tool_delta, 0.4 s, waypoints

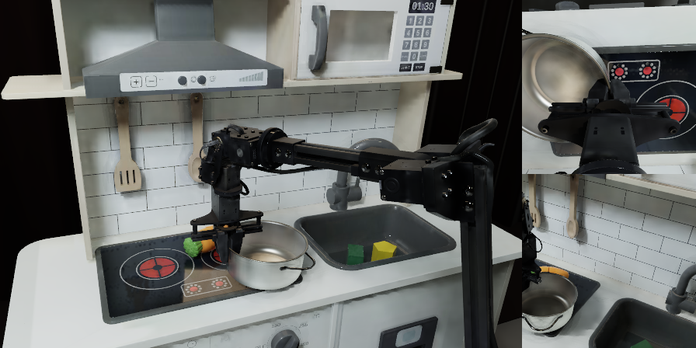R -37 335 550, -1 100 1, -94 0 -34, 7. Camera 385, 1 37 93, 100 -3 0

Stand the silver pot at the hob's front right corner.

R503504510500501499522
